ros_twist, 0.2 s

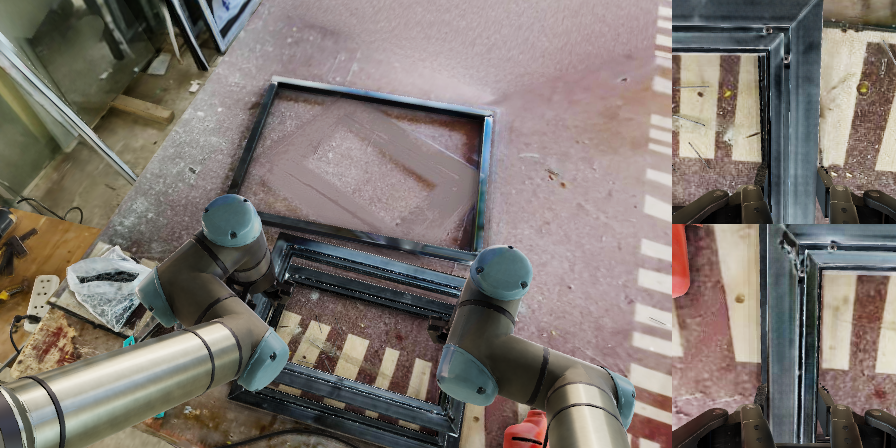R 486 -151 71, 3 0 -100, -6 100 0, 42. L 461 217 72, 11 1 -99, -5 100 0, 41. Camera 87 -64 1011, 51 19 -84, 34 -94 0

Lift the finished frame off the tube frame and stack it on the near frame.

right_twist: {linear: {x: -0.092, y: -0.039, z: -0.065}, angular: {x: 0.01, y: 0.00, z: 0.02}}
right_gripper: {position: 0.002}
left_twist: {linear: {x: -0.109, y: -0.039, z: -0.067}, angular: {x: 0.00, y: 0.00, z: 0.06}}
left_gripper: {position: 0.002}
